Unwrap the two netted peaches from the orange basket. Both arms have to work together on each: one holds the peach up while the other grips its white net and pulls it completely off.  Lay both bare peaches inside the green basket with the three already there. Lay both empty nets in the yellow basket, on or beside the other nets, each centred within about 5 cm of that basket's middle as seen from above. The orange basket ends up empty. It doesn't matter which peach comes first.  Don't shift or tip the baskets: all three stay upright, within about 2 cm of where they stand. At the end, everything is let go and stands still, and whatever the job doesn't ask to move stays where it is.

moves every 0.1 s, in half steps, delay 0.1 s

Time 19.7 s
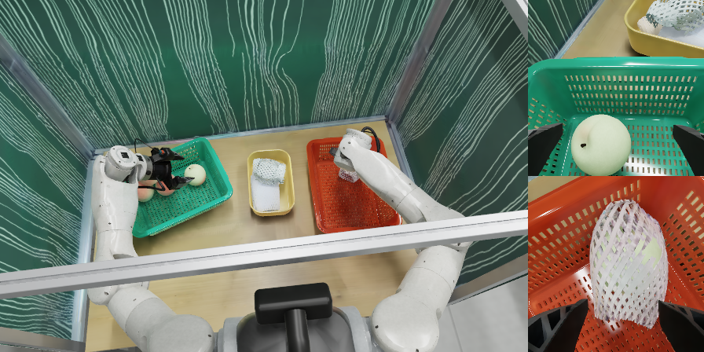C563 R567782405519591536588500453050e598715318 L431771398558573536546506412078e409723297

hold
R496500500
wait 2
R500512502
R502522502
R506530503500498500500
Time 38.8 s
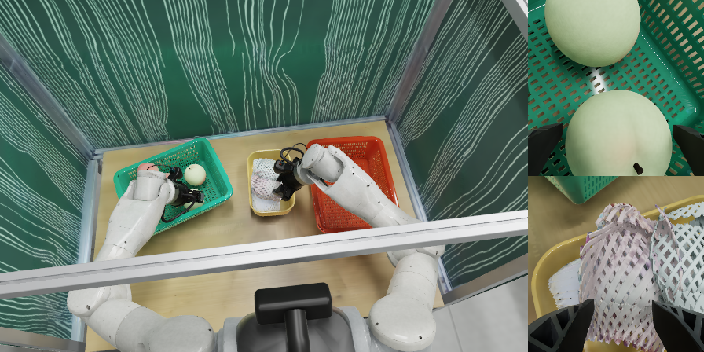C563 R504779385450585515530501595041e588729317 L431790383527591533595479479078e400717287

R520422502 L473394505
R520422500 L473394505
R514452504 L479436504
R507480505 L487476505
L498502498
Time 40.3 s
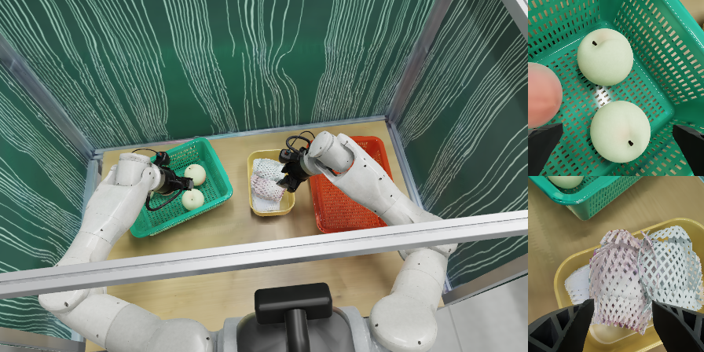C563 R507766385449585516530500595041e591724318 L427772384526591533596480479078e395702287

hold
hold
hold
hold
hold
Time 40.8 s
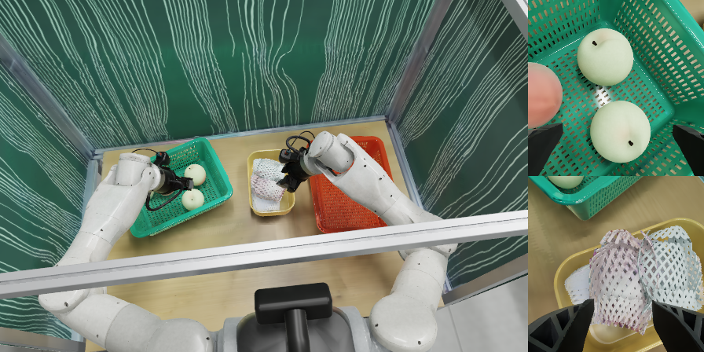C563 R507766385449585516530500595041e591724318 L427772384526591533596480479078e395702287

done
